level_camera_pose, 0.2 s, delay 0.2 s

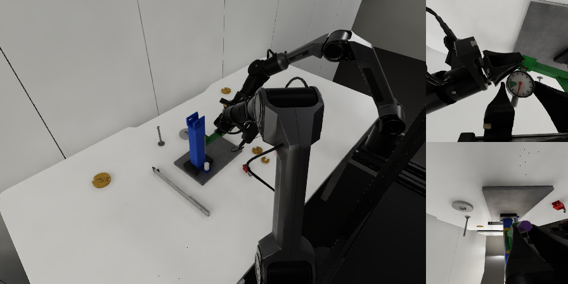R 51 598 703, -48 70 -53, 75 1 -67, 23. L 34 547 683, -34 66 67, -62 38 -69, 56. Camera 686, 0 69 72, 100 0 0
R513649426452570447575501433023 L509637421466566567438538431056

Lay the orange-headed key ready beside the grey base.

R514649427452570447574500433025 L509637420466565567438538432057
